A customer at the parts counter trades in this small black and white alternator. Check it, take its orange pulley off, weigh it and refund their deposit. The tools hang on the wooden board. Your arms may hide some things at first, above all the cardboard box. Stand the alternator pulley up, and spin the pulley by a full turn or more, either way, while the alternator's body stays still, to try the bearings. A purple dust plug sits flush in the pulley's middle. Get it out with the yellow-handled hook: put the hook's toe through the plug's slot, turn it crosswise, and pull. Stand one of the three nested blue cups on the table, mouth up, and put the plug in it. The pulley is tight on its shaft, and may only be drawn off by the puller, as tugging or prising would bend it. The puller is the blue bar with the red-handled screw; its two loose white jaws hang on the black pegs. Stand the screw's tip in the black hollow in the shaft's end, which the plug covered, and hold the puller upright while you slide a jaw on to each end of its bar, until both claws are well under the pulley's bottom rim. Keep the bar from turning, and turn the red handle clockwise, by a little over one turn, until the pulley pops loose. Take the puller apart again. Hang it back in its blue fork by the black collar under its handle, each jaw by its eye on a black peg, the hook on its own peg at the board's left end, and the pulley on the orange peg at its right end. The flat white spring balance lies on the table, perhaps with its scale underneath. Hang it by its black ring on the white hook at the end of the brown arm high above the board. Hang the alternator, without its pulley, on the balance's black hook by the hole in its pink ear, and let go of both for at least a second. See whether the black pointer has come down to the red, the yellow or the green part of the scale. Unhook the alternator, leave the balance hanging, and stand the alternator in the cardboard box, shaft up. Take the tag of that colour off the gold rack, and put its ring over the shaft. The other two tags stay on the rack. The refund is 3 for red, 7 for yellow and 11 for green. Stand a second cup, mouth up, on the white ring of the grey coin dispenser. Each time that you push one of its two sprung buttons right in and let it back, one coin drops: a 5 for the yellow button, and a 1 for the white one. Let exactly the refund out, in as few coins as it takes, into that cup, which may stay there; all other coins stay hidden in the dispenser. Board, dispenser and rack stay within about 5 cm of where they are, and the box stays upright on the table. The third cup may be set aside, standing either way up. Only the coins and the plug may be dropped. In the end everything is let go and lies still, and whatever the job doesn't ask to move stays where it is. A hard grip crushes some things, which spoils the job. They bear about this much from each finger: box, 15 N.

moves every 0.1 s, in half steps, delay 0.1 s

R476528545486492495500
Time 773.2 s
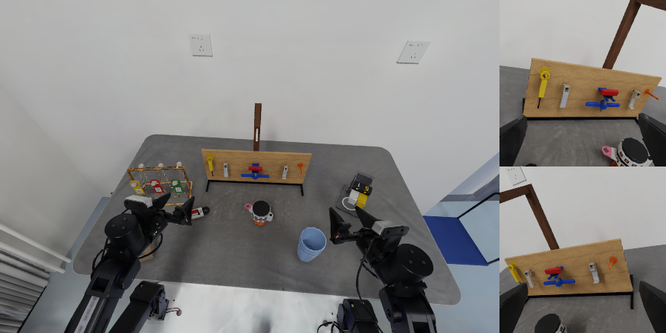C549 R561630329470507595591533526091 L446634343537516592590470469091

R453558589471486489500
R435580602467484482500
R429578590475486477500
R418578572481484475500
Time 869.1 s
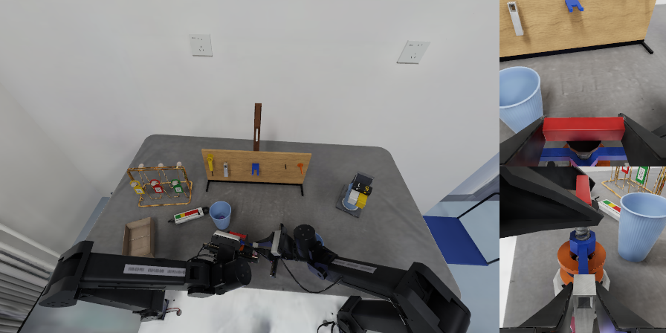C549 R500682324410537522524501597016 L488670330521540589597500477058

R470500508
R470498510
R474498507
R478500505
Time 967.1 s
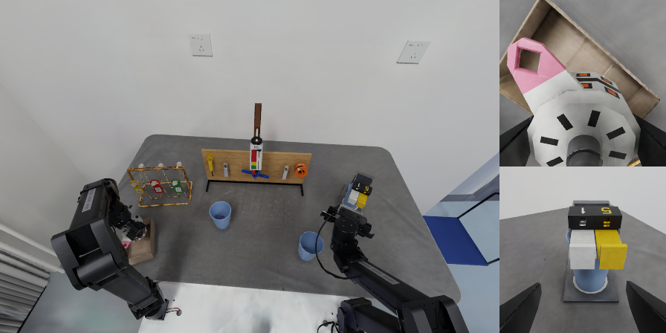C549 R588675355547525584587502451069 L386691339501600497416502554074

L494544506
L496548506
L496548506
L496540506
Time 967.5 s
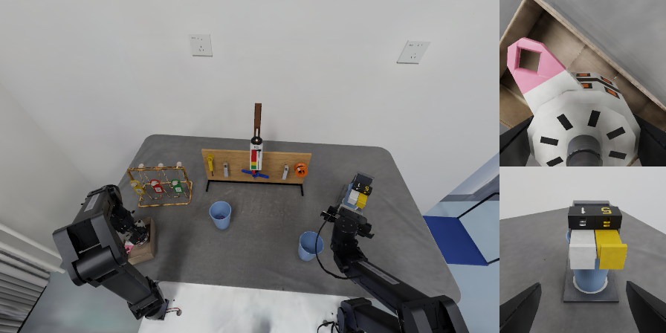C549 R588675355547525584587502451069 L385700338502600497416503555074

L496532506
L498524506
L498520506
L498514504
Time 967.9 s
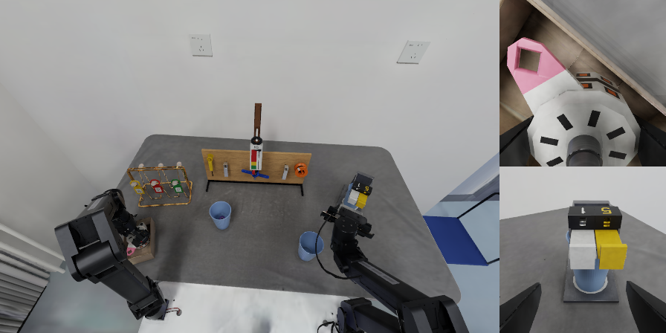C549 R588675355547525584587502451069 L385705338501600497417503555074

L500512504
L500512504500500500514
L498512504500500500510
L498510502500500500507
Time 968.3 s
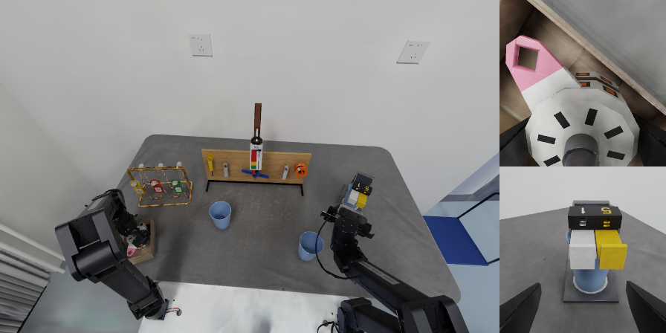C549 R588675355547525584587502451069 L385705339501600498417502555080

L502506498
L502506498
hold
hold
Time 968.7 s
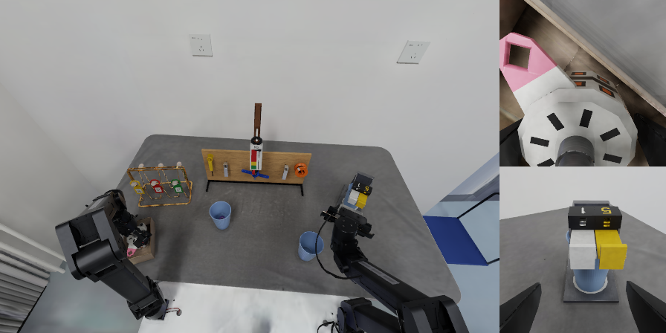C549 R588675355547525584587502451069 L385706339501600498417502555084

hold
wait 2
R502500504500500500460 L500468500
R504500508500500500460 L500436500
R502500508502500500460 L500412502502502502500
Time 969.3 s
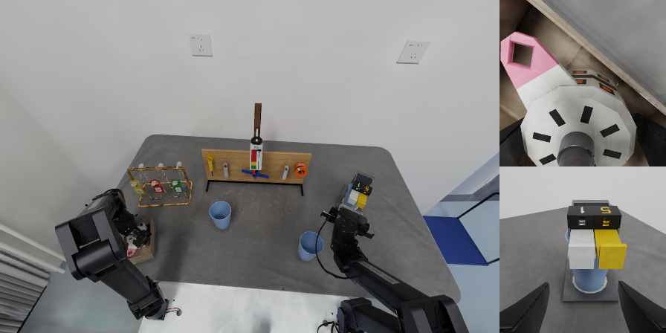C549 R589675355548526584587501450046 L385703339501600498417502555084

R500496506502500500465 L502408500502506502500
R498496504502500500477 L507410514517536509500
R500498502500500500495 L513416525531564514500
L516428537539580522500
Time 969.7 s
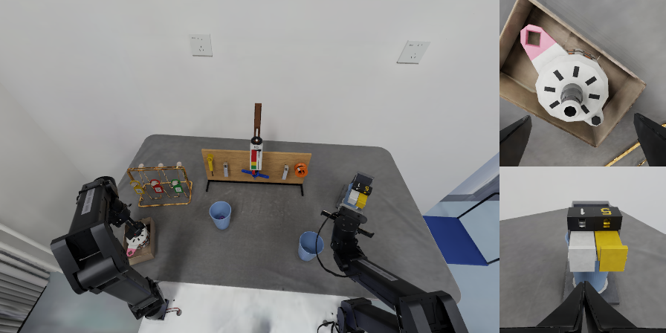C549 R589675356548525584587502450000 L385686342497600506424494565084

L512438545542584530500
L511448548540584536500
L511452550540584542500
L511458550539582548473
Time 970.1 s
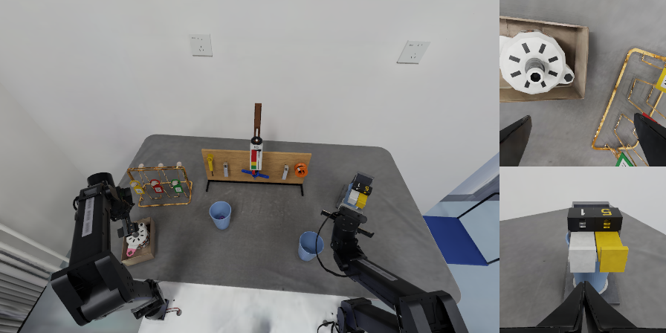C549 R589675356548525584587502450000 L389675349489594533467465588084

L509458552539580552473
L507464552539578558484
L509466554539576564500
L509470554540572568500
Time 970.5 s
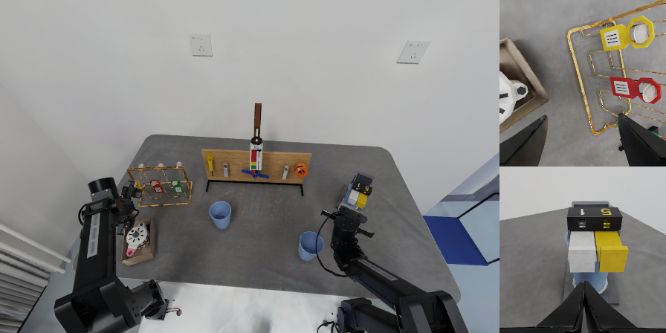C549 R589675356548525584587502450000 L392670357485580558523445581057

L509470556542568572500
L509476554542564576500
L511476554542560580500
L511482554542556584500
